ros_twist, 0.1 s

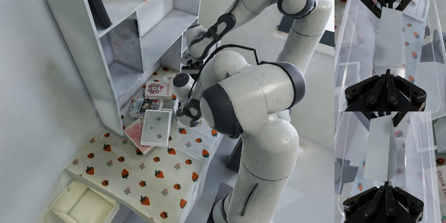R 385 -251 95, -25 21 -94, 95 24 -20, 0. L 342 -85 93, -11 -36 -93, -95 -23 20, 0. Camera 153 578 989, 28 -53 -80, -89 -46 0

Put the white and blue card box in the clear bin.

right_twist: {linear: {x: -0.006, y: 0.039, z: -0.001}, angular: {x: 0.13, y: -0.07, z: -0.16}}
right_gripper: {position: 0.000}
left_twist: {linear: {x: 0.032, y: -0.015, z: -0.002}, angular: {x: 0.17, y: -0.17, z: -0.19}}
left_gripper: {position: 0.000}
